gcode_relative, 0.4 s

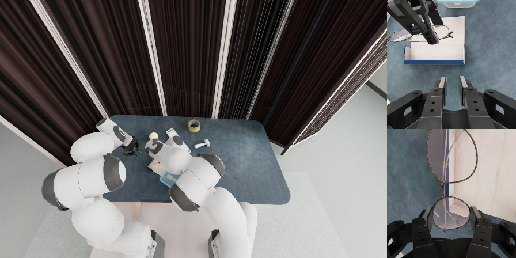R 489 206 116, 12 54 -83, -42 -73 -54, 46. L 498 327 191, 1 -35 -94, -86 47 -18, 17. Camera -111 -53 1127, 66 -1 -75, -1 -100 0

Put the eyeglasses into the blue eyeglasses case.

T1 G91 G1 X2.3 Y15.2 Z-37.4 A0.0 B0.0 C0.0 S6.8
T2 G91 G1 X0.0 Y0.0 Z0.0 A0.0 B0.0 C0.0 S16.8
